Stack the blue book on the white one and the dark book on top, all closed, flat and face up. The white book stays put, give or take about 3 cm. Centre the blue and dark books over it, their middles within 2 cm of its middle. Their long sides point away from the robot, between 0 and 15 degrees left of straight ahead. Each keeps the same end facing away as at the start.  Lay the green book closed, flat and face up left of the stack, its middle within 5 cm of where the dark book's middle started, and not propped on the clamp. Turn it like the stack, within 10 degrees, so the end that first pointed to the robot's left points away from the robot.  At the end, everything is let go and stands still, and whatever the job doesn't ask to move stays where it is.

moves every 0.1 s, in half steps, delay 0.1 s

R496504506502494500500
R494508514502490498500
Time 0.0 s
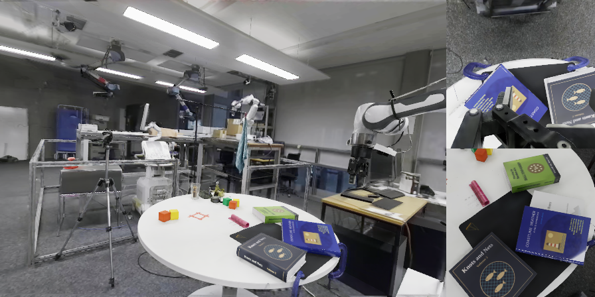C504 R642547472491599490420487441087e705466373

R485518532508476496500
R477528553512464494500
R472536569514454492500
R470540577514448492500
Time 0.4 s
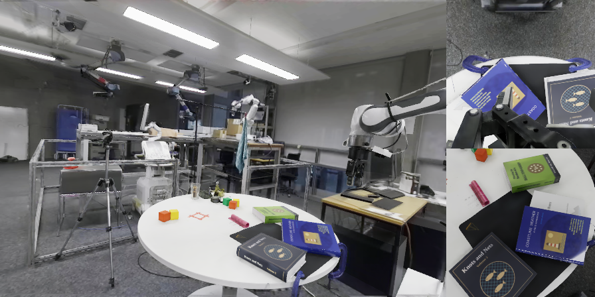C504 R639551476494600494428491431087e702464377

R468538585514446490500
R468536589516444490500
R468534589516444490500
R468534589516444490500
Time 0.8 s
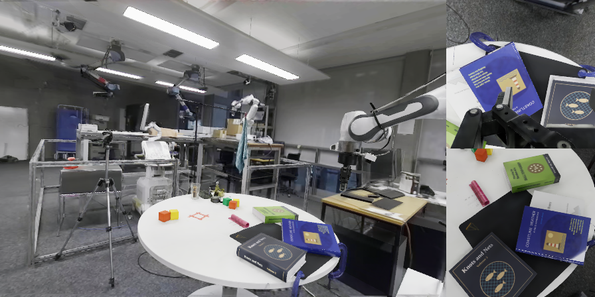C504 R635557486499600500449500414087e697462386

R468534589516444490500
R468534589516444490500
R466534589516444490500
R466534589516444490500
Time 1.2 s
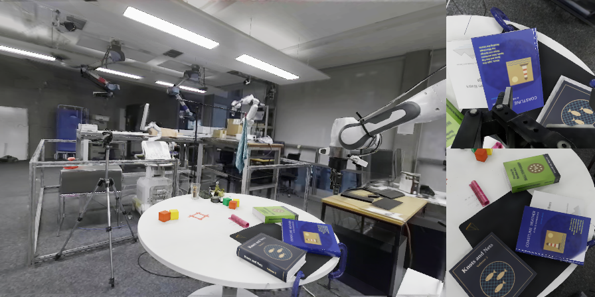C504 R630563497502600508474508404087e690460395

R466536589516444490500
R466536589518444490500
R466536589518444490500
R466534589518444490500
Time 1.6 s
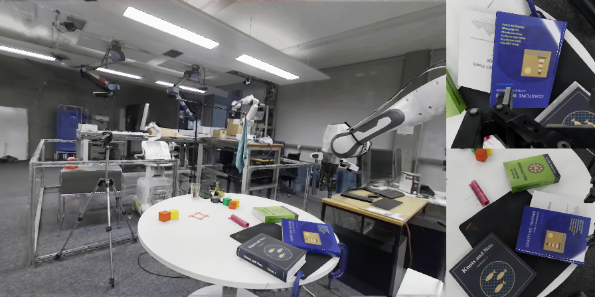C504 R625569507503599516502516401087e682461403

R464534589516444490500
R464534589516444488500
R463534591516446486500
R461534591514446484500
